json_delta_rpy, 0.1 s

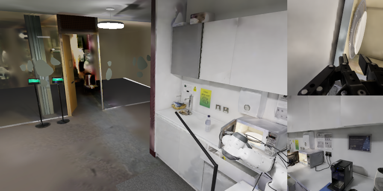R 445 -401 105, 17 -89 -43, 17 -40 90, 27. Camera -409 1308 1060, 84 -47 -27, -49 -87 0

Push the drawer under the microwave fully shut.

{"arm": {"position": {"x": -0.1, "y": -0.3, "z": 0.1}, "grip": 0.31}}
